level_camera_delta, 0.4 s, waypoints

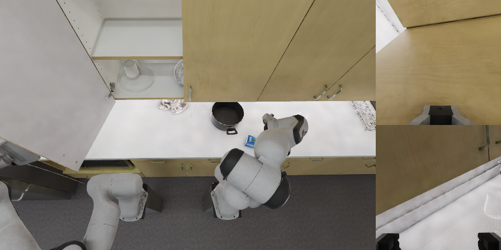R 539 901 529, 33 37 87, 86 28 -44, 78. L -590 660 283, 79 22 57, 21 -97 9, 0. Camera 1230, 0 88 48, 100 -1 0

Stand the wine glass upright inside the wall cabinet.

R658568506495509475500 L500500500500500500500
